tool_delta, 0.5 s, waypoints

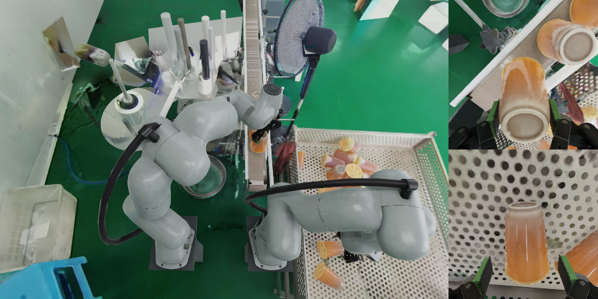R 548 1280 110, -13 99 -1, 10 0 -100, 88. L 171 1018 586, 0 100 0, 68 0 73, 65. Camera 1178, -1 89 45, 100 1 0

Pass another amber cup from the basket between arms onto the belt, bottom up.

R497502570500499498500 L500500561500500500479
